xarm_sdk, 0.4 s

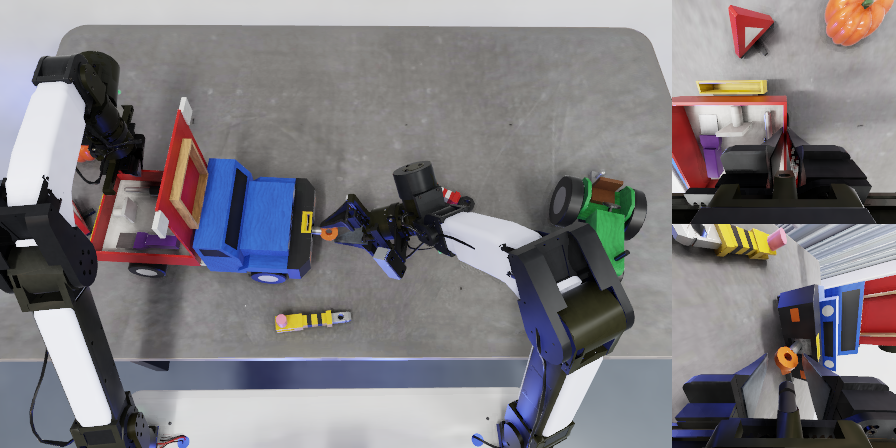R 339 -9 59, 6 86 -50, 24 47 85, 46. L 441 338 101, 0 0 -100, 100 -6 0, 4. Camera 9 -5 835, 41 -1 -91, -1 -100 1
right.set_servo_cartesian([339.3, -9.1, 59.2, 120.5, -10.1, 170.2])
right.set_gripper_position(442)
left.set_servo_cartesian([441.1, 337.7, 100.8, 179.9, 0.0, 86.8])
left.set_gripper_position(40)

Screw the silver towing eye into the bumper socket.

right.set_servo_cartesian([340.2, -10.5, 59.3, 124.1, 24.7, 191.6])
right.set_gripper_position(167)
left.set_gripper_position(0)
